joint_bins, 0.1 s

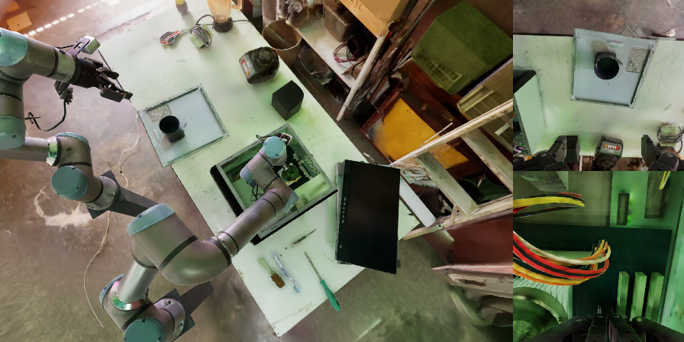R joints 100 -45 77 -135 -89 12, 750 -26 41, 23 5 -97, 0 100 5, 2. L joints 73 -126 111 -102 -81 -16, 375 372 440, 49 1 -87, -3 100 -1, 87. Camera 449 -277 1158, 16 23 -96, 83 -56 0

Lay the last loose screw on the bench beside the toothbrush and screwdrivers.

120 112 139 131 130 119 0 128 128 128 128 128 128 254
